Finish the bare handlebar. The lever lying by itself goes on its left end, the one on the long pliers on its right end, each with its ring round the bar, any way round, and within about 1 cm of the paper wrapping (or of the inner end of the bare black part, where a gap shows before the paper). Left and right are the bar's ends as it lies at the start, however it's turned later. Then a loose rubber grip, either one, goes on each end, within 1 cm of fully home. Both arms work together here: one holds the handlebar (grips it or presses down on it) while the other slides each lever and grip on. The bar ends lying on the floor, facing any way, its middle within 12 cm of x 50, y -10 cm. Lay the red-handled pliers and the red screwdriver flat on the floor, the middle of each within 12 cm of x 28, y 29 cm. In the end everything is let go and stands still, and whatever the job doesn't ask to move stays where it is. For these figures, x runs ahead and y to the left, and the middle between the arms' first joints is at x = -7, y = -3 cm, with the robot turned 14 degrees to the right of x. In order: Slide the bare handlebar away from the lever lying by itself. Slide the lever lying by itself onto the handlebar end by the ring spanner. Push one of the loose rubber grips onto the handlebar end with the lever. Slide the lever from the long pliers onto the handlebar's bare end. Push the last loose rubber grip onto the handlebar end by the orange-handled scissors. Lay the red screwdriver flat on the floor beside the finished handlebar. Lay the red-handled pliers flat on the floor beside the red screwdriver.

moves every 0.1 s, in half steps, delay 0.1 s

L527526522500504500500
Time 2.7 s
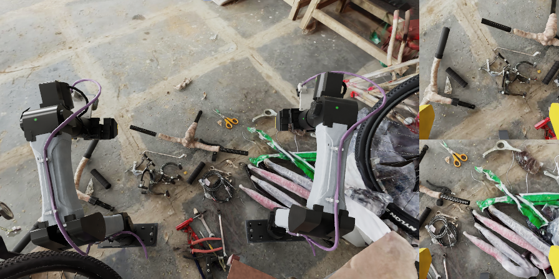C561 R568661355496588547600505499093 L412663348497588547600501504093

L555554543498508498500
L576576560498508498500
L576576570502504500500
L571576578506502500500
L569576582508500500500
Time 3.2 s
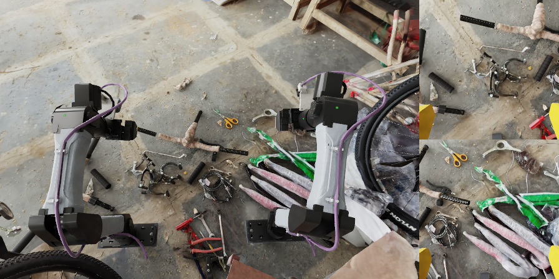C561 R568661355496588547600505499093 L425676355503591542600499494093

L567578582508500500495
L569578582508500502495
L569580582508500502495
L569582580508502500500
L569584578508502500500
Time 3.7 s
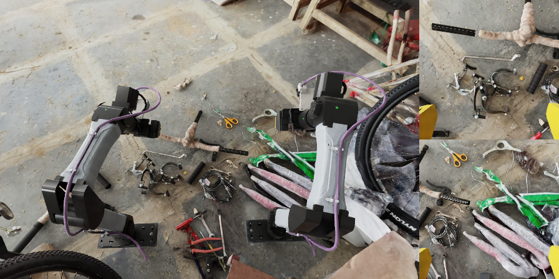C561 R568661355496588547600505499093 L439692366505591541599499489088

L569586576508502500500
L573588574508504500500
L572590572508504500500
L570592570508504500500
L570592570508504500500
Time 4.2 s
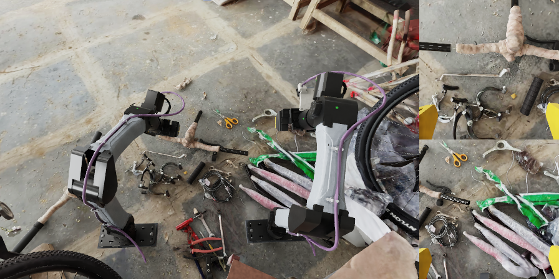C561 R568661355496588547600505499093 L453711378508591540599499483087

L570590572508504500500
L573584576510504499500
L573576582512504499500
L573574580514504497500
L560570568512504497500
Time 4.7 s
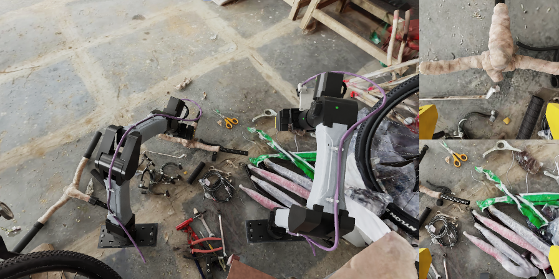C561 R568661355496588547600504499093 L468735389510592537597499477087

L548566557510502499500
L533550546508500500500
L522538541508498500500
L516524531508498500500
L514518525508498500500
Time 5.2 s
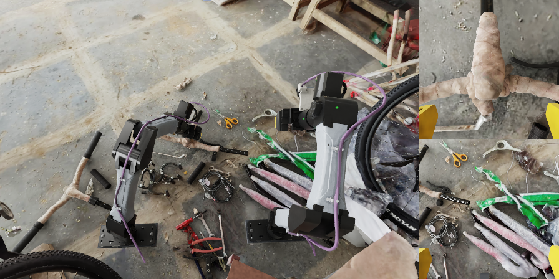C561 R568661355496588547600504499093 L474748396511592539597499475087

L511510519506498500500
L509506517
L509504515
L507504514
L507504512
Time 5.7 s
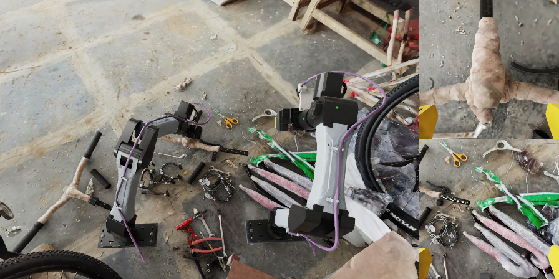C561 R568661355496588547600504499093 L475749398512591540597499475087

L507506512
L507506510
L507506510
L507506510
L507506510
L507506510
L504506508
L504502506
L502500504
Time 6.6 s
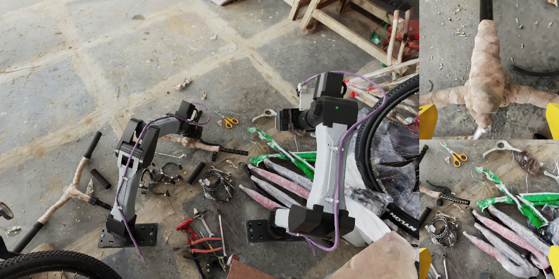C561 R568661355496588547600504499093 L475750399511591541597499476087

L502498504
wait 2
L503524510
L505548518
L505566522
L503570520
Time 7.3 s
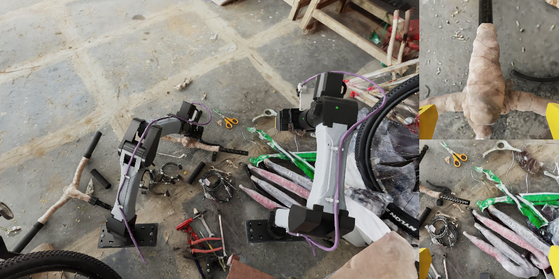C561 R568661355496588547600504499093 L476754401511590541597499476087

L503556520
L503542524
L503532524
L501530522
L499526516
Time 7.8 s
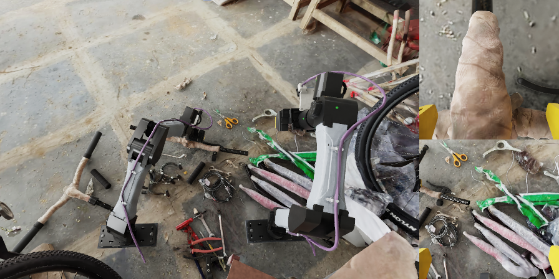C561 R568661355496588547600504499093 L477766404511591541597499476087

L497522512
L496516508
L496510508
L494506506
L494502506
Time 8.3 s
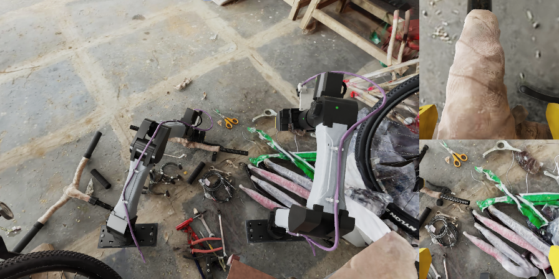C561 R568661355496588547600504499093 L478770405511591541597499476087

L494502504
L494502504
L492504500
L492504500
L492504500
L492504500
L492504500
L492504500
L494504500
L496504498
L498504498
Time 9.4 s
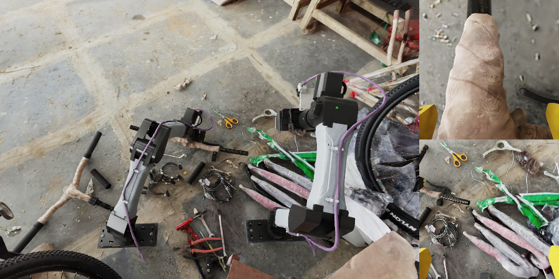C561 R568661355496588547600504499093 L478770405511590542597499476087

hold
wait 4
L498502500500500500460
L498500500500502500460
L498500500500502500460
L506500496498502498460
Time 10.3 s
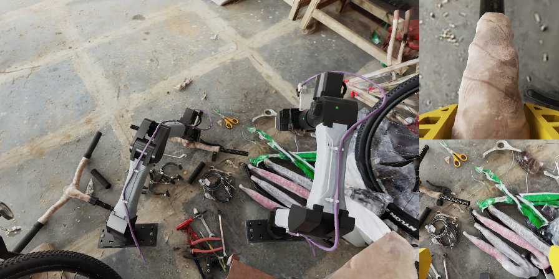C561 R568661355496588547600504499093 L476770406509590542597501477047

L506500496498504498460
L506500496498504498460
L506500496498504498460
L506500496
L508500496
L506500496
L506500496
L506500496
L506500496
L506500496
L506500496
L506500498
L506500498
L506500498
L506500498
L506500498
L506500498
L506500498
L506500498
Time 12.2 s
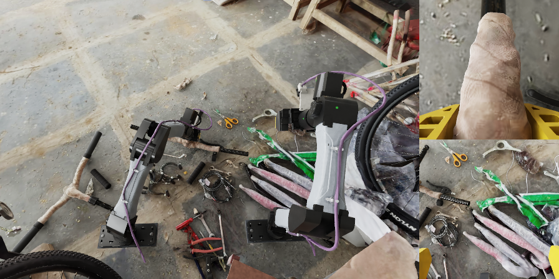C561 R568661355496588547600504499093 L476770406509590542597501477046

L504500498
L502500496
L502500496
L507482512506498496490
L512464527512498495490
L517448541518498493490
L523432555523498491490
L518426567525494490490
L515420577527488488490
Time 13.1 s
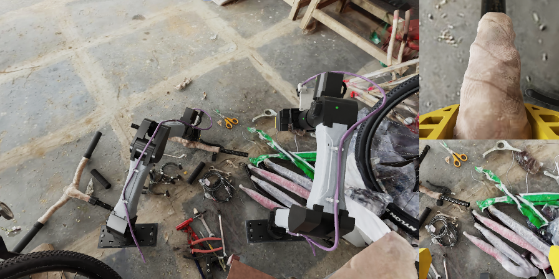C561 R568661355496588547600504499093 L477770406510590542597501475046

L505418588527480488490
L496416594527472488490
L488414599527466490490
L480412599527462490490
L470412600529458490490
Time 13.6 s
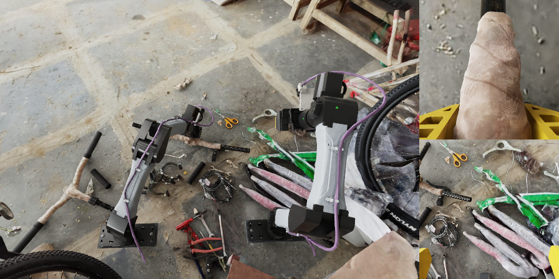C561 R568661355496588547600504499093 L478770410510591541598500478046

L462410602530456492490
L456408605530452494490
L452406607530452496490
L448406605530450498490
L446404603530450500490
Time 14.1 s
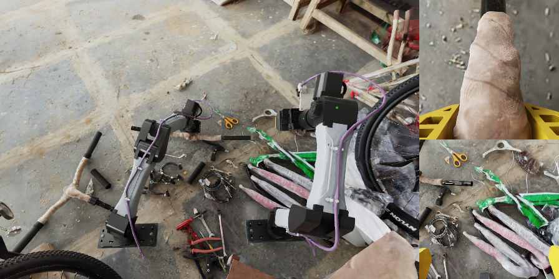C561 R568661355496588547600504499093 L477770416507591541600496491046

L444402602530450500490
L444400600530452500490
L445408589528456502490
L449414579526460502490
L453430557522468505490
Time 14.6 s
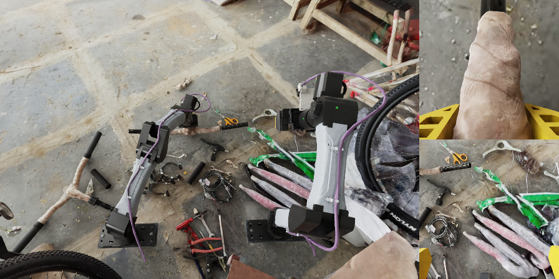C561 R568661355496588547600504499093 L473770425500591541600496509046

L458446541518474507490
L460460532516478507490
L458470527514478507490
L457478521513480509490
L457478521513480509490
L457484517511480509490
L457490515509480510490
L457496511507480510490
L456500507507480510490
L456504505505482510490
L454510501505482510490
L454510501505482510490
L456510501505482510490
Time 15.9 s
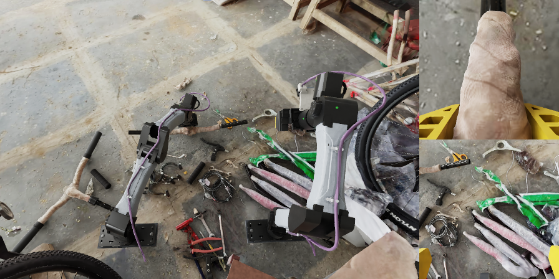C561 R568661355496588547600504499093 L472770425499591541599496511046

L456510501503482510490
L456510501503482510490
L456510501503482510490
L456510501503482510490
L456510501503482510490
L456510501503482510490
L456510501503482510490
L468508500502486508535
L478504501500490506535
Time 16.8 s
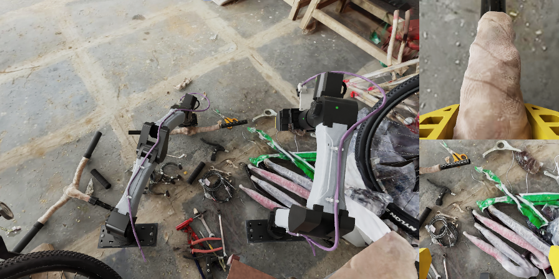C561 R568661355496588547600504499093 L472770425499591541599496511046

L490502501500496502530
L502494504500500500500
L500460498
L499426490
L499396480
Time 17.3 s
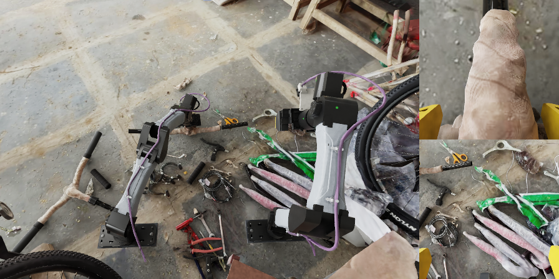C561 R568661355496588547600504499093 L472771425499592540599496511079

L501360478
L526340472504506500492
L549346457502514500492
L574380427494524502486
L586416403486530505490
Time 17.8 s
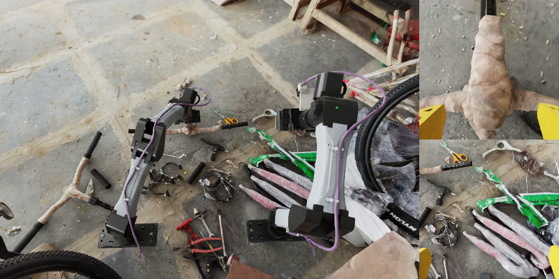C561 R568661355496588547600504499093 L473755420500592539599496509073

L587448389480532507485
L583464387479532509489
L576480393481532509490
L574488397482530507495
L568504404484528507500
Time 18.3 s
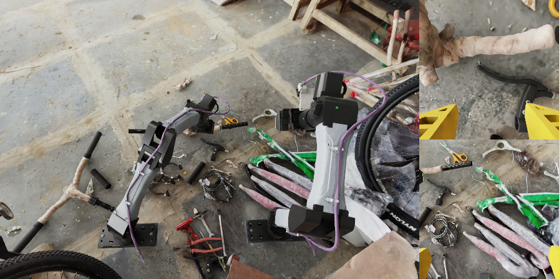C561 R568661355496588547600504499093 L494751399506596526599498486051

L565516410486528507500
L550528429488522507500
L535546444488516507500
L512556465490508509500
L497562480492504508500
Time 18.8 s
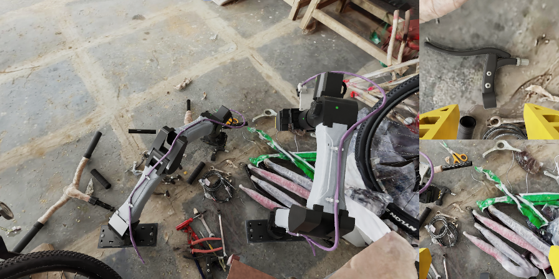C561 R568661355496588547600504499093 L507754386509598519595497470050

L496544492496502506500
L500522502
L504506508
L506500508
L504498508
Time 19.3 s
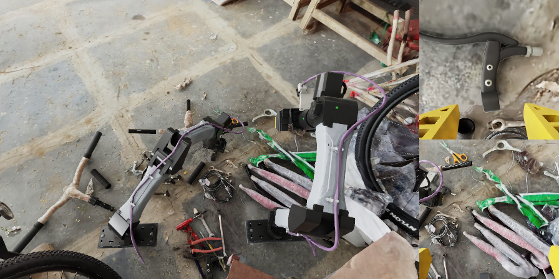C561 R568661355496588547600504499093 L506764382505599513595499469050

L504498508
L504498506
L504498506
L504498506
L502498506
L504498506
L504498506
L502498506
L504498506
L502498506
L502498506
L502498506
L504498506
L502498506
L502498506
L502500504
L502500504
L502500504
L502500504
L502500504
L502500504
L502500504
L502500504
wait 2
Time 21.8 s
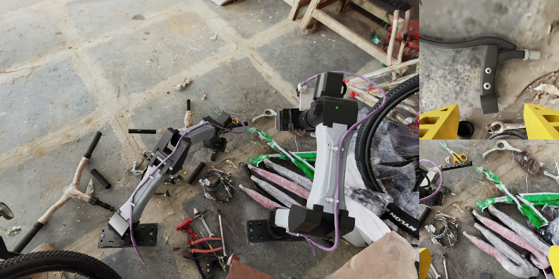C561 R568661355496588547600504499093 L507764383506599514595498469050

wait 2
L500522506502504500500
L501544512502508500500
L501558514502510500500
L499560514502510500500
L499546516502508498500
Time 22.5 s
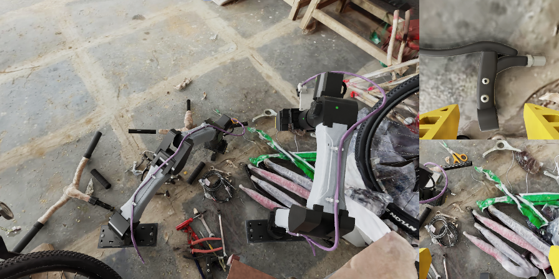C561 R568661355496588547600504499093 L508771383506599514594499465050

L501534520504506498500
L503526522504502496500
L501524518
L497522514
L497520510
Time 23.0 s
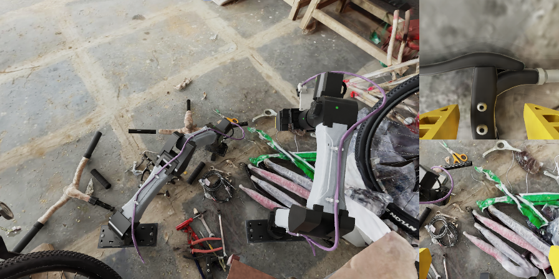C561 R568661355496588547600504499093 L509778385507599515592499462050

L494514508
L494508508
L494504508
L494502508
L494502508
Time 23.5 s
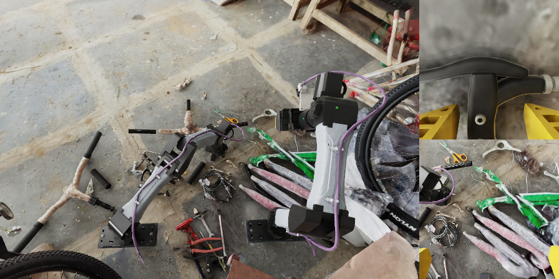C561 R568661355496588547600504499093 L509781385507599516592499462050

L494500506
L492500506
L492500506
L492500504
L492500504
L492502504
L492500504
L492500504
L492500504
L492500504
L492500504
L492500504
L492500504
L492500504
L492500504
L492500504
L494500502
hold
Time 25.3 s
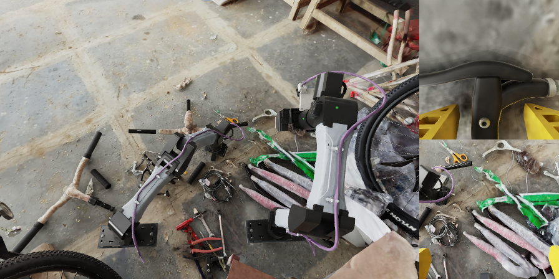C561 R568661355496588547600504499093 L508781386508598516592499462050

hold
L502502496
L502500496
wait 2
L502502496
L502502496500502500460
L500502496500502500460
L500502496500502500470
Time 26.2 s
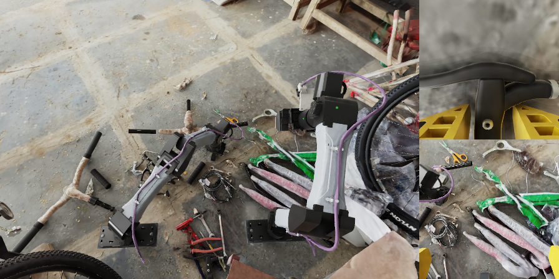C561 R568661355496588547600504499093 L508781387508598516592498462026

L498502496500500502480
L498502496498500502480
L498502496498500502480
L498500496
L498500496
L498502496
L498502496
L498500496
L498500496
L498502496
L498502496
L498500496
L498500496
L498502496
L498500496
L498502496
L498502496
L498502496
L498500496
L498500496
L498500496
hold
L498500496
L501478480
L502454464
L501422454
L505388456
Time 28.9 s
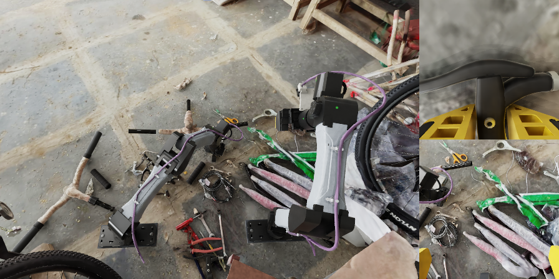C561 R568661355496588547600504499093 L508781385508598515592498462021

R487520517496512506500 L513358475508498498490
R474538536495524512500 L509336487512496495490
R463560552491536517492 L468346500516494501490
R462570564491546521492 L426368502517490509490
R464572570491552519491 L388394505517488517490
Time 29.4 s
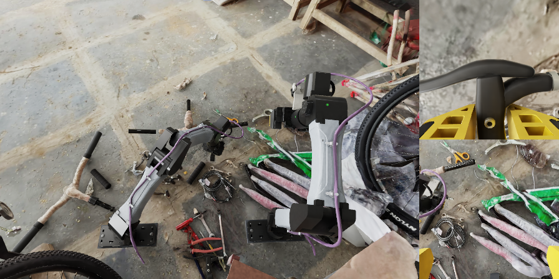C561 R564667359495590544599509491088 L505763378508599515592499461021

R466568572495556518495 L363408518521488521490
R466568572497558518493 L351410529523488523490
R466572570497560516495 L356408535527490522490
R464574570497560516493 L364406540530492524490
R462578570497558514495 L366408538530494524490
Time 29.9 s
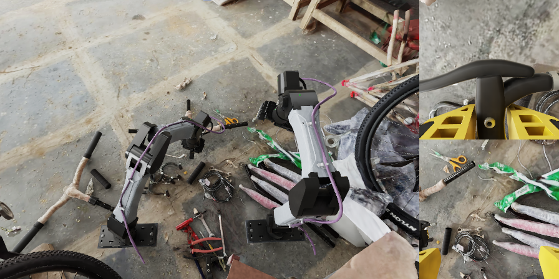C561 R556682371498592539591518462076 L478752377493598517594512469021

R462582570497560514493 L360414535526494527490
R464584570497560512495 L354420531524494529490
R462588568497560512493 L349426529522492531490
R462586568499560510495 L349428527520492533490
R460584571503560510495 L349432527518492535490
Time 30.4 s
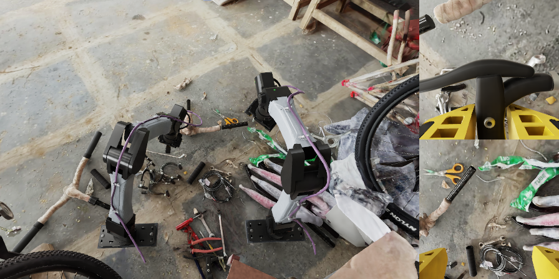C561 R548697382502594534575521437066 L453745380480595522593525475021

R460580575504558508500 L349432525516492537490
R461576579506560508500 L345436523512492537490
R459576581508560508500 L345440519510492537490
R459582577508560506500 L349446519508492538490
R458588573508558506500 L355450519508492538490
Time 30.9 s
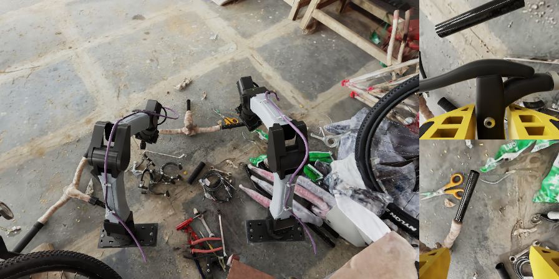C561 R539718396508595530546523414061 L421740384461590520589542482021

R460592571506558504500 L383464523508496534490
R462594566506556504500 L409480526508496530490
R471586558506548502500 L446496529507498524490
R479580543506540500500 L472510530507500518490
R490564529504528498500 L484508527507500516490
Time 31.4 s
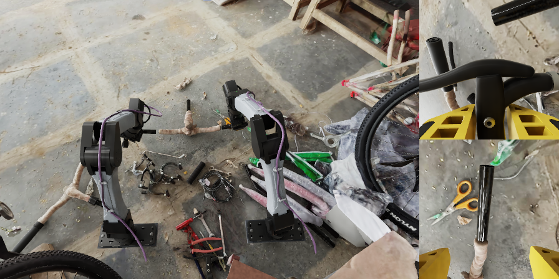C561 R530736408514595529518527405061 L404741386450585518584552485021

R495554522502518498500 L485498525509498513490
R499540514502512496500 L485484525511498513490
R501532510502508496500 L487478523513498511490
R502522506500506494500 L487476519511498511490
R502518502498504494500 L487476517511498511490
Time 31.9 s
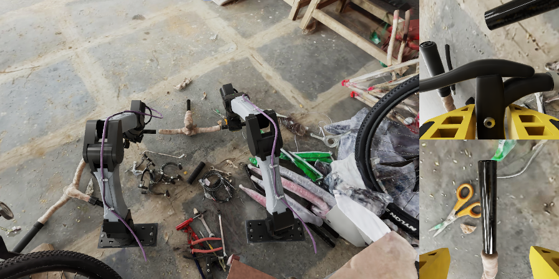C561 R529744412515594530509529405061 L403744387449584518583553484021

R502518500498504494500 L487476515509498511490
R502518498498502494500 L487478515509498511490
R502518496496502494500 L487478515509496511490
R504518494496502494500 L487478515509496511490
R504518494496502494500 L487476515509496511490
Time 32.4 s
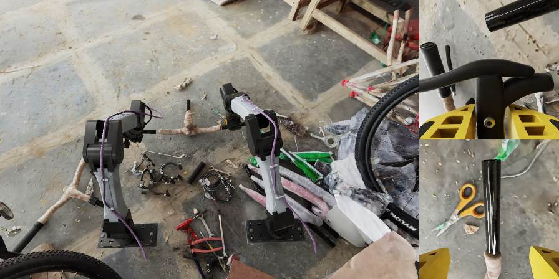C561 R529744413515594531508530405061 L403744387449584519583553484021

R504518494496502494500 L487478513509496511490
R504518494496502494500 L487478513509496511490
R504518494496502494500 L487478513509496511490
R504518494496502494500 L487478511509496511490
R502518494496502494500 L487478513509496511490
R500512496 L489480511509498510490
L491482511508498508490
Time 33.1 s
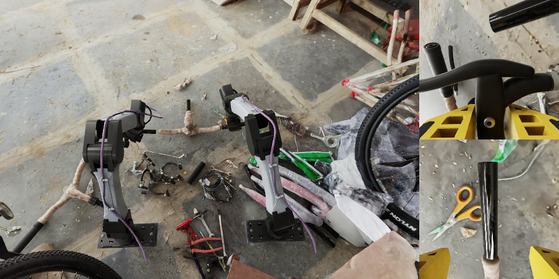C561 R530746412517594530508529405061 L403744388448583519582555484021

L491482511506498508490
R498496500 L492482508506498508490
L492484508506498508490
L492484508506498508490
R502502496 L492484508506498508490
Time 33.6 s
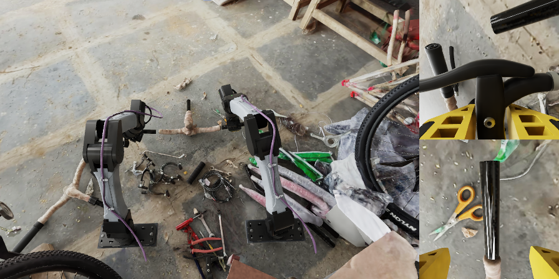C561 R529746413517594531508529405061 L403744388448583519582555485021

R502502496 L492482508506498508490
R504502496 L492484508506498508490
R504504494 L494484506506498506490
R504504494 L494486506504498506490
R504504494 L496486506504498506490
